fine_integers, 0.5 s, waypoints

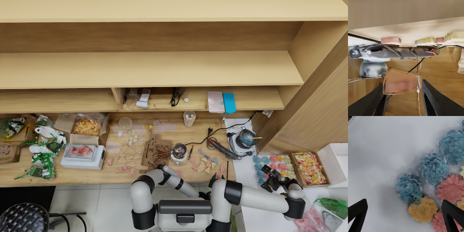R 237 -549 83, 23 24 -94, 71 -71 -1, 89. L 276 -259 67, 87 -29 -40, 32 95 0, 40. Camera -114 45 1346, 55 -1 -83, 0 -100 1
23663,-54892,8262,-27399,-11316,-4613,8930,27629,-25897,6748,3211,19587,-2063,4049

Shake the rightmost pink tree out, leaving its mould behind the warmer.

23639,-54884,8254,-27394,-11317,-4603,8930,27720,-25296,12869,6738,20483,-3470,3738
